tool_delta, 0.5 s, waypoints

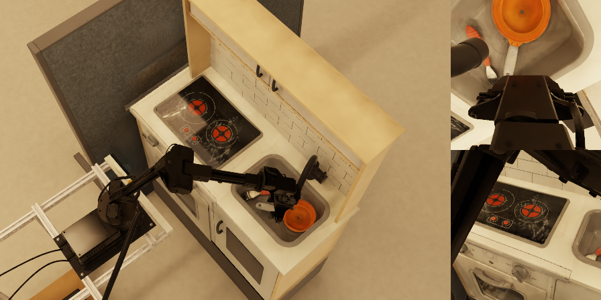R 125 1348 522, -13 99 5, 2 5 -100, 39. Camera 1390, 0 89 46, 100 0 0

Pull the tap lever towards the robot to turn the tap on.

R561530482540513530501
